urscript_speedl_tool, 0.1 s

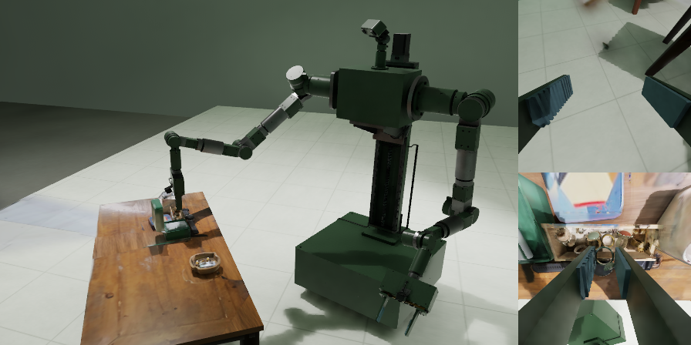R -342 800 1779, 0 100 0, -27 0 96, 22. L 400 892 1122, -49 67 -56, -76 -3 64, 86. Base. Head -44 46. Camera 866, 0 34 94, 100 0 0

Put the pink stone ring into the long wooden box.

speedl(in_tool([0.000, 0.003, 0.031, 0.00, 0.00, 0.00]), a=5) # right
rq_move(255) # right
speedl(in_tool([0.000, 0.000, 0.000, 0.00, 0.00, 0.00]), a=5) # left
rq_move(0) # left
set_base([0.000, 0.000, 0.00])
set_head([0.00, 0.00])
